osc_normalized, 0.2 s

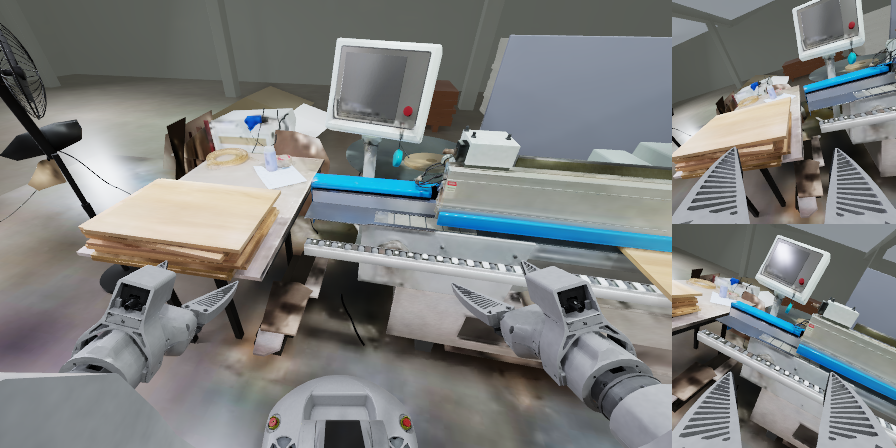R 121 -262 292, 94 -1 -35, 11 -94 33, 119. L 123 274 287, 93 3 -36, -9 -95 -31, 119. Base. Camera -224 26 665, 81 -1 -59, 0 -100 1

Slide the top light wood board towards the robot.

[0.000, 0.000, 0.000, 0.000, 0.000, 0.000, -0.98, 0.000, 0.000, 0.000, 0.000, 0.000, 0.000, -0.98, 0.025, 0.042, 0.032]
